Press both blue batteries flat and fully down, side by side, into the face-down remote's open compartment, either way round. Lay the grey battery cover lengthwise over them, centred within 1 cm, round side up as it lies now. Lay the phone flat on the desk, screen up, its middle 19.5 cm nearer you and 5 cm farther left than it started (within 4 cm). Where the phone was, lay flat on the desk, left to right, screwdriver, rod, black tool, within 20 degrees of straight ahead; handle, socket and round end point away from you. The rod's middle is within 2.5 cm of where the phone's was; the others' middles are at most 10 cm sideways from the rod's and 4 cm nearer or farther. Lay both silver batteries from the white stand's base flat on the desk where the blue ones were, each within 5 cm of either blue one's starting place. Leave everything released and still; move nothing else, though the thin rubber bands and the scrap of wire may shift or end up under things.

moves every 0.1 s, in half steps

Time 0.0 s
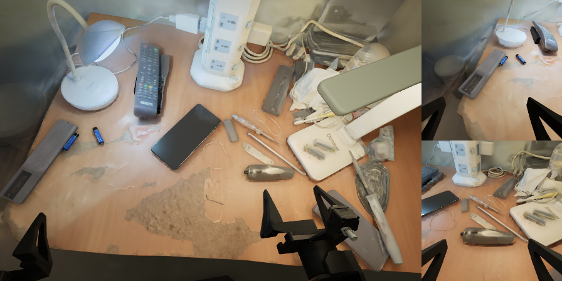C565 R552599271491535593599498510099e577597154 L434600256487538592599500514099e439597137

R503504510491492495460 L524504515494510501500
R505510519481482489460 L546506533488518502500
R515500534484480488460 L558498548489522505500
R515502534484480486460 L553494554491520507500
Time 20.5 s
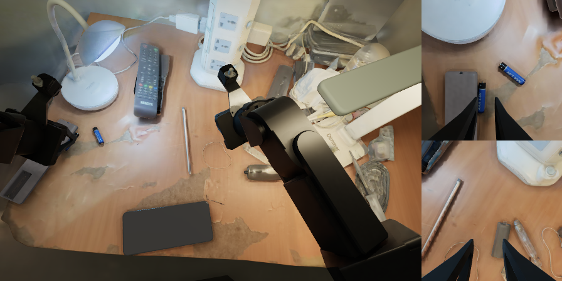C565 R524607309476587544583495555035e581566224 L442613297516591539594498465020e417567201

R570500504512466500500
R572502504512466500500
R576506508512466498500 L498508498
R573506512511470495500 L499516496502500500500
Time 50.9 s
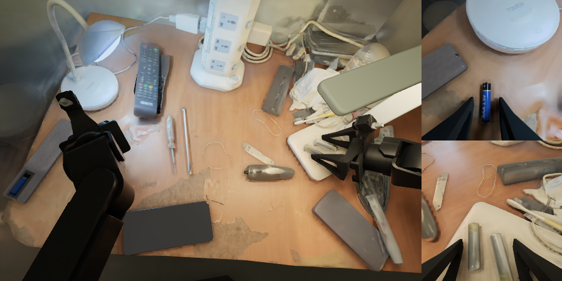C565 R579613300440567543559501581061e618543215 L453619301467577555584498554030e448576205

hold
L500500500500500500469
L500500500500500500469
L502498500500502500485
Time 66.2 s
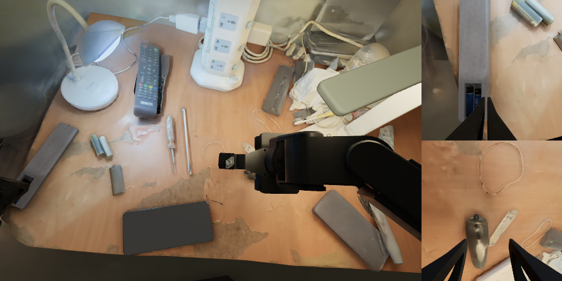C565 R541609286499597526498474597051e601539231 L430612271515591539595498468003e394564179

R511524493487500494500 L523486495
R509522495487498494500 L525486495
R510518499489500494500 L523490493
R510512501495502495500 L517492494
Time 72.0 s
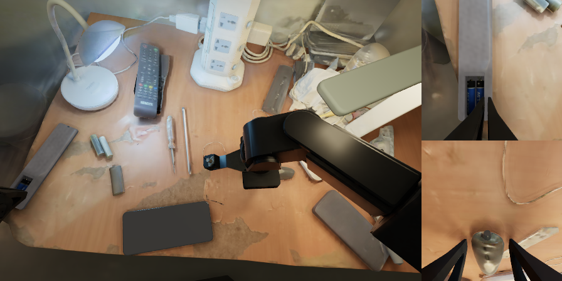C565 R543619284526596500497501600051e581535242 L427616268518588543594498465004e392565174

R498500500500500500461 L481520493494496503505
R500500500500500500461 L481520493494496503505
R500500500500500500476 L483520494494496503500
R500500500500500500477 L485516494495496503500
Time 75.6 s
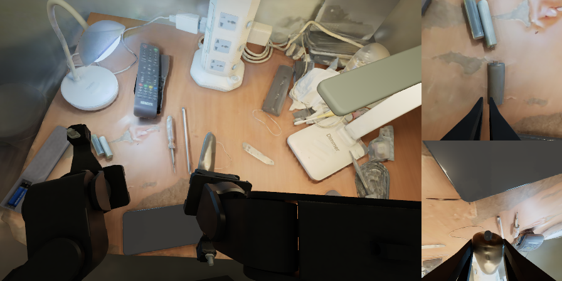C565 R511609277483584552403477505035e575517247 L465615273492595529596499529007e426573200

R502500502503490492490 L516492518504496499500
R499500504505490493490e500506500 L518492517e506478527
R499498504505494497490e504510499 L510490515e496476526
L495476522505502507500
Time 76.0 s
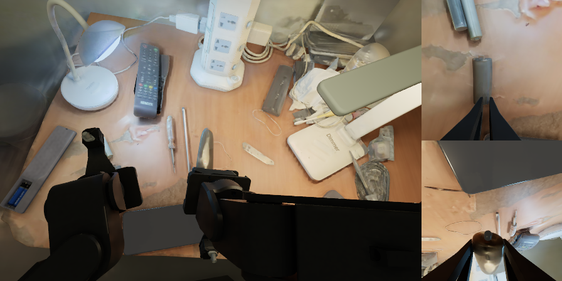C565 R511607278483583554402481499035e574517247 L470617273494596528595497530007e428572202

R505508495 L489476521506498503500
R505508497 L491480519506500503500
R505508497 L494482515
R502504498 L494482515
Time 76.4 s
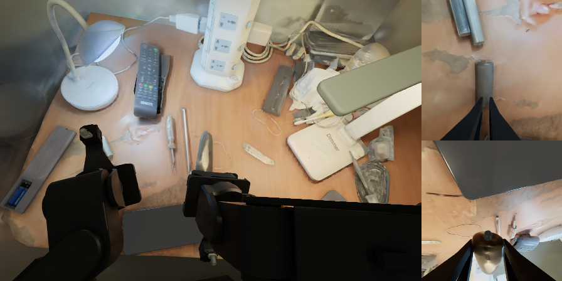C565 R511608277483583553402481499035e574517247 L469615274493596529595498531007e428571203

L494484513
R501498504 L495490507
R504500503 L496496501
R504500503
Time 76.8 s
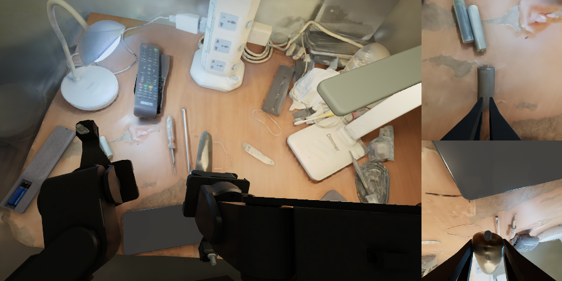C565 R510608278483583553402481499035e574517247 L468614275492595529595498531007e427571204

R504500503 L502496502
L504496501
L502496500
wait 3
R507508521493494489490 L502498500500500498538
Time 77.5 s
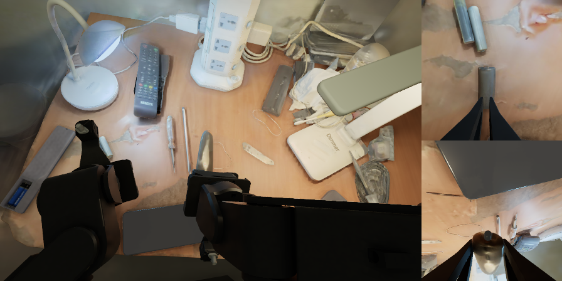C565 R511609277483584551402481498035e573517247 L468614275492595530595498531015e427570204

R515516540487490478490 L502498500500500498538
R523510568492490473490 L502510502502500500523
R511502568495490477490e451484507 L501518506502500502500e501494506
R510500548498496484490e475504503 L502524498e501492508
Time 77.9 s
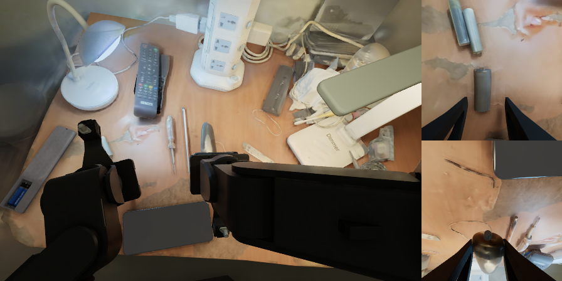C565 R515612286493590542400497491035e566513249 L469615276493595532595497530045e427570204

R504512529493502493490 L494520501
R496522518491498495490 L488518502
R495518524493498493490 L490520501
R497516520495500495490e486524498 L492520499
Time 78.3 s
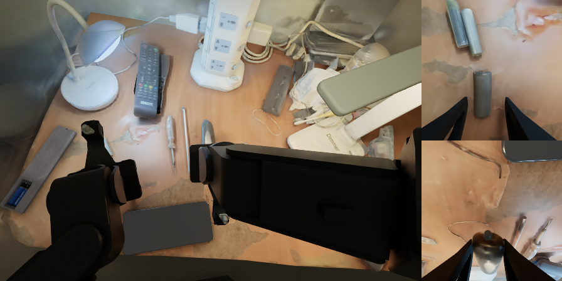C565 R515615290496593536401500489035e562515249 L468616277491594532596499529045e427570205

R501512520497500495490e496528497 L494520497
R494518503492504501490 L496522497e501496504
R499514508 L496526497e501496504
R497510510498500500490 L492520503
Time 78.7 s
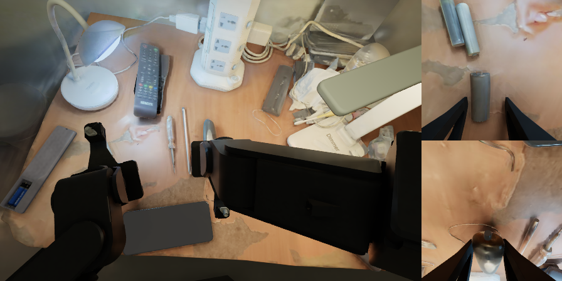C565 R516617291497594533400500491035e562518249 L469618277493594532596498529045e428569205

R492512503496498499490 L490518503
R492508501e496520497 L494516499
R494506501e500518498 L496512497
R489506494 L498510498
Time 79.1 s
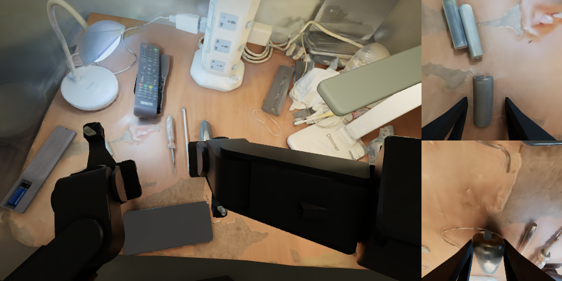C565 R515619292497595532401500489035e562521248 L468619277491594532595499530045e428569205

L498510498
L498510498
L498510498
L496508497
L494510497
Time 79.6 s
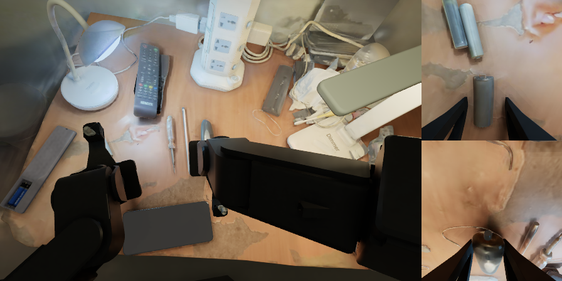C565 R515619292497595532401501490035e562521248 L468620277492594532595499530045e428569205

L494510497
L496510497
L494510497
L494510497
L495510495
L495510495
L495510495
L494510497
R500498500500500500514 L494510497498498502476
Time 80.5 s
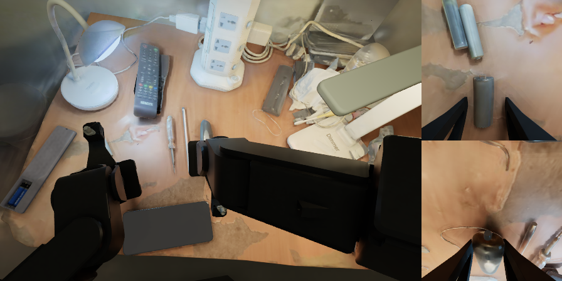C565 R515619292497595532401500490036e562521248 L468620278492594532595499530039e428569205

R500498500500500500511 L495510495498498502476
R500500500500500500509 L495508495498498502488
L495506495
L497506495
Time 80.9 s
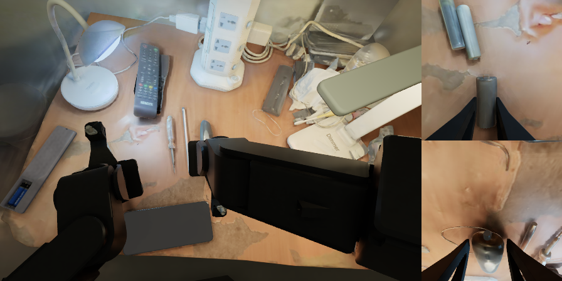C565 R515619292497595532401500490045e562521248 L468620278492594532595498530023e428569206

Re508512497 L497506495
Re510512497 L501478496
R502504498 L505448497
R506504497 L482438502504512501500
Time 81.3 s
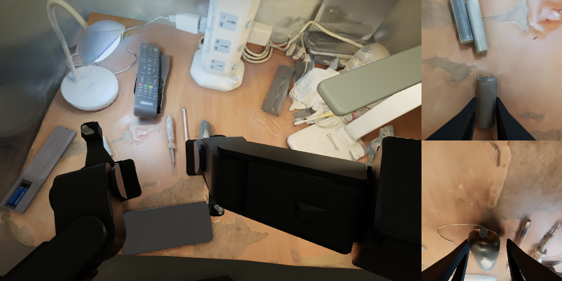C565 R513618292497595532401500490045e562522248 L467616276491596528595500531023e426567206

R506504497 L461436503508524499500e424458496
R506502499 L435464487506526501500e408464477
R506502499 L429478484508528503500
R506500501 L444484478504528499500
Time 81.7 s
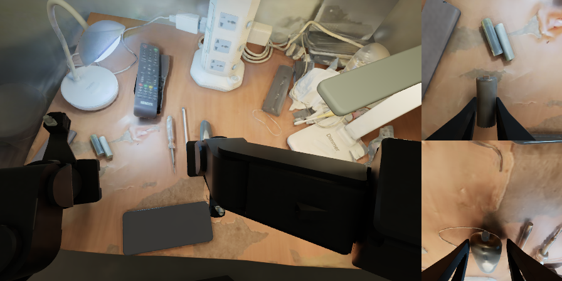C565 R514619292497595531401500490045e562522248 L455611276494595531599501516023e412561204

R504498503 L449488477503528496500
R498484498504500501500 L441494474502526498500
R499468494510500501500 L434500469500526500500
R497458490512498504500 L438502467498526498500
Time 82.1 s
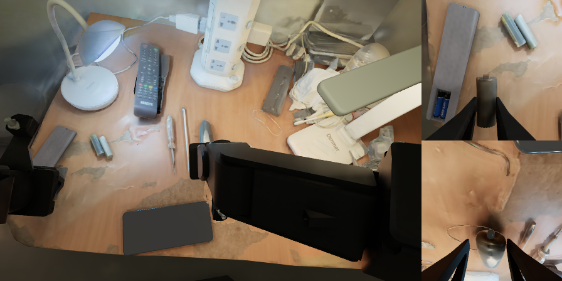C565 R516617290498594535400502491045e565522248 L441609272502595532600500492023e397555194

R496454487512498504500 L437498471500524498500
R496454485510498503500 L441500472500524498500
R495464481507498505500e533496496 L445502474500520500500
R498472486505498505500e527500496 L457506478500512502500
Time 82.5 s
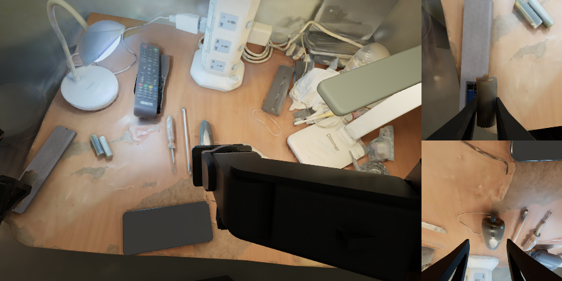C565 R516610288498591541400502491045e570520248 L431608269508594532597500476023e388549188

R498476488507498505500 L466516483498508500500
R500482482506500501500 L476524487498510498500
R498484482504500503500 L473526488498506500500
R496488485 L476524485496504501500
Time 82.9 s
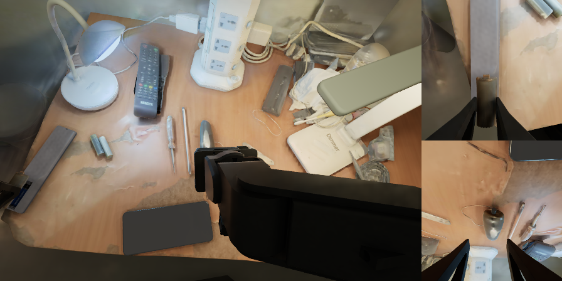C565 R517606286496588547400501490045e575520247 L425609269511594533595500469023e386547185

R500490486502500502500 L488524486
R502490488 L497524490
R500490486502500502500 L503524490
R502488486 L505526491
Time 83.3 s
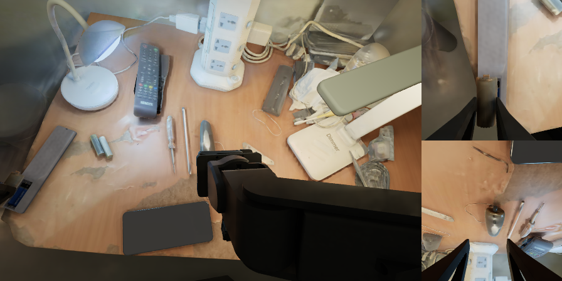C565 R518603285496587550400501490045e577520246 L423611270510594533595500470023e386547185

R500490484501500504500 L508528489
R499492490 L512526487
R499498492 L516522486
R499500496 L514520486
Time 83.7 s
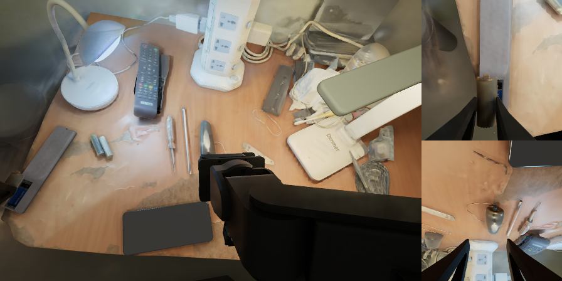C565 R518602283495586551400500490045e579520246 L422612270510594533595500470023e386547185

L512520486
L512520486
L512514489
L507504495
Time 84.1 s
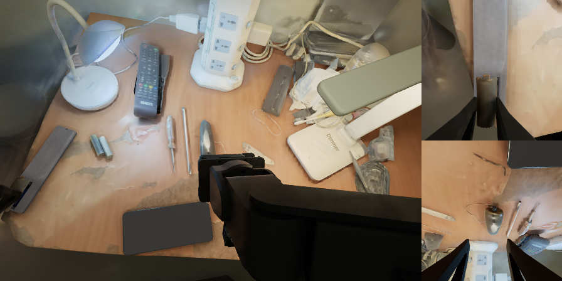C565 R518602283495586550400500490045e579520246 L424614268510595531595500469023e386548185

hold
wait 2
L502500500500500500511
L500500500500500500511
L502500500500500500507
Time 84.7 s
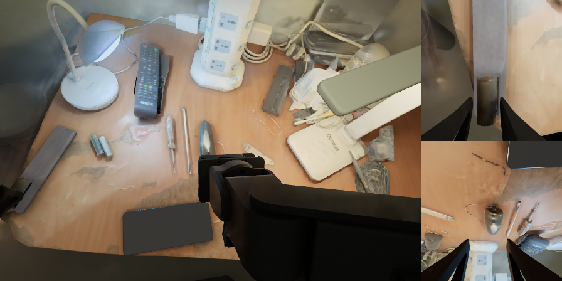C565 R518602283495586550400500490045e579520246 L424614268510595531595500469033e386548185

hold
L503472496
L503444490
L508422485
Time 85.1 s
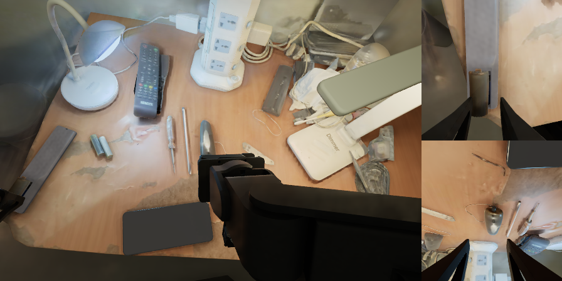C565 R518602283495586550400500490045e579520246 L426613266510595528595499469033e386548185

L495414479506500499500
L495412477508500499500
L504416474508502499500
L506442487506502499500
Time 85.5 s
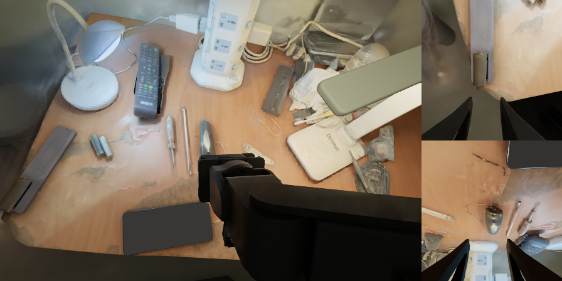C565 R518602283495586550400500490045e579520246 L425600260510595529595500470033e381543179

L502466500
L499480508
L497482508
L497482508
L497482508
L497484508
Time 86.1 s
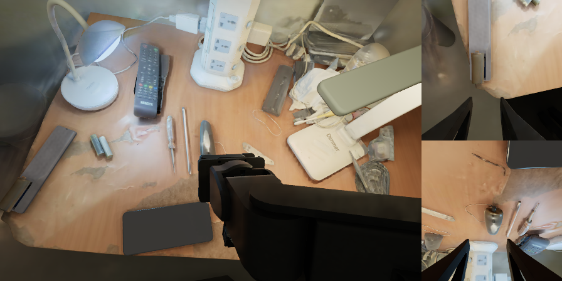C565 R518602283495586550400500490045e579520246 L426597259511595530595499469033e380542178

L495486507
L495488505
L497492504
hold
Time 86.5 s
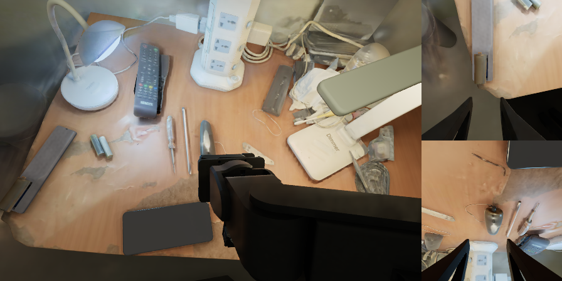C565 R518602283495586550400500490045e579520246 L425596259510594531595500469033e380542178

hold
hold
hold
hold
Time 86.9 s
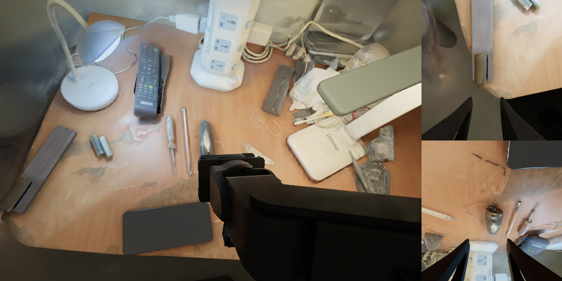C565 R518602283495586550400500490045e579520246 L425596259510594531595500469033e380542178

hold
hold
hold
hold
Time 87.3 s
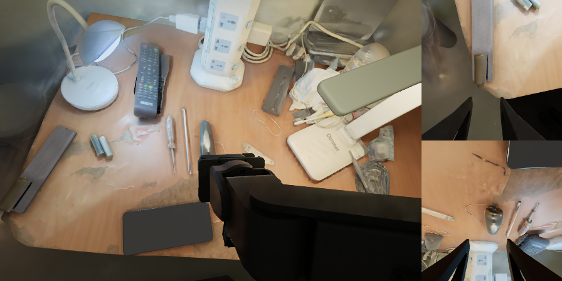C565 R518602283495586550400500490045e579520246 L425596259510594531595500469033e380542178

hold
hold
hold
hold
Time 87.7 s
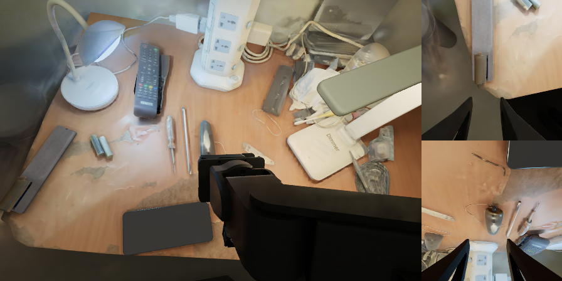C565 R518602283495586550400500490045e579520246 L425596259510594531595500469033e380542178

done
